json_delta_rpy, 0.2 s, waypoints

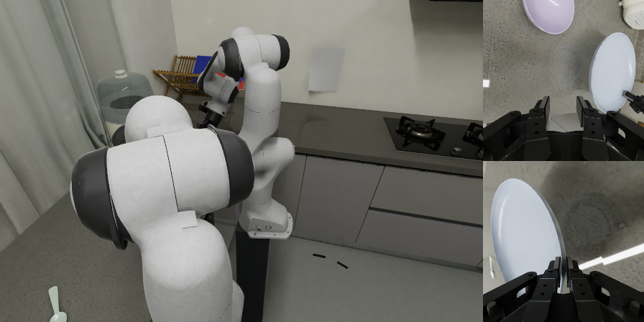R 320 -561 140, 35 54 -77, -46 -62 -64, 7. L 333 -211 216, 12 -58 -81, 16 -79 59, 34. Camera -114 472 816, 18 -79 -58, -97 -22 0

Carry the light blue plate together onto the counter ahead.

{"right": {"position": {"x": 12.3, "y": 72.9, "z": 1.6}, "rotation": {"roll": 0.2, "pitch": -2.0, "yaw": 17.3}, "grip": 0.00}, "left": {"rotation": {"roll": -0.1, "pitch": 0.0, "yaw": 0.0}}}
